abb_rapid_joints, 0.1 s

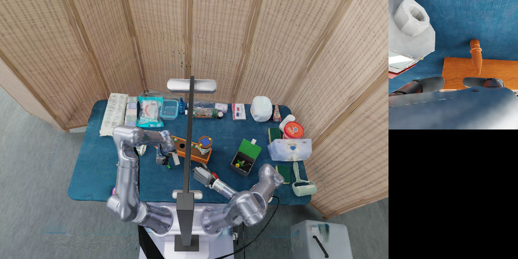R joints 42 -98 -12 -95 -87 70 -103, 317 -79 76, 66 -9 -74, 16 99 3, 27, tips -11 99 118, -23 129 134, -28 82 85, -45 82 78, -63 85 73. L joints -114 -61 9 -97 -125 42 23, 366 82 163, 46 -69 -56, 5 65 -76, 25, tips -5 93 119, 14 120 146, 16 84 79, 34 89 74, 51 88 66. Camera -188 -7 1331, 52 -1 -85, 2 -100 3
T_ROB_R: MoveAbsJ [41.8,-97.9,-12.3,-94.6,-87.3,70.5,-103.0], vmax, fine, tool0;
T_ROB_R: g_MoveTo 26.8;
T_ROB_R: Set_thumb [-11.3,99.4,117.6];
T_ROB_R: Set_index [-23.4,128.9,134.0];
T_ROB_R: Set_middle [-28.2,81.6,85.3];
T_ROB_R: Set_ring [-45.0,82.3,77.6];
T_ROB_R: Set_little [-63.1,85.0,72.5];
T_ROB_L: MoveAbsJ [-114.2,-61.1,9.2,-96.9,-125.1,42.0,23.1], vmax, fine, tool0;
T_ROB_L: g_MoveTo 25.2;
T_ROB_L: Set_thumb [-4.9,92.6,119.0];
T_ROB_L: Set_index [14.3,120.1,146.3];
T_ROB_L: Set_middle [16.2,84.1,79.1];
T_ROB_L: Set_ring [34.1,89.4,73.5];
T_ROB_L: Set_little [51.4,87.6,66.3];

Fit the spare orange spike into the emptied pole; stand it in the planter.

T_ROB_R: MoveAbsJ [42.5,-101.0,-12.0,-91.7,-87.6,69.8,-104.2], vmax, fine, tool0;
T_ROB_R: g_MoveTo 34.1;
T_ROB_R: Set_thumb [-11.1,99.7,117.0];
T_ROB_R: Set_index [-23.3,128.3,133.9];
T_ROB_L: MoveAbsJ [-114.3,-61.1,9.2,-96.8,-125.1,42.1,23.1], vmax, fine, tool0;
T_ROB_L: g_MoveTo 0.0;
T_ROB_L: Set_thumb [-4.8,92.4,119.3];
T_ROB_L: Set_index [14.3,119.5,146.1];
